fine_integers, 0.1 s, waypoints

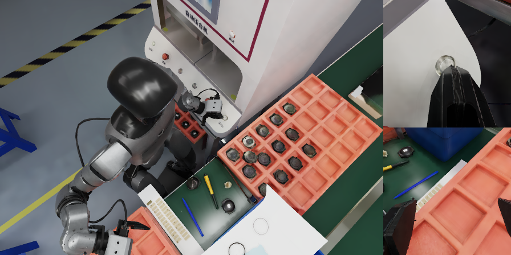R 170 -271 172, 74 35 -57, 42 -91 -2, 80. L 138 257 10, 72 36 -59, 37 -92 -11, 0. Camera 261 -167 890, -21 34 -92, 85 53 0
17033,-27137,17180,-25540,-5402,-13219,7980,13836,25738,1039,-25483,-4188,-12590,0

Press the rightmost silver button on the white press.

17033,-27139,17184,-25544,-5409,-13220,7980,13843,26500,290,-25480,-4221,-12505,0
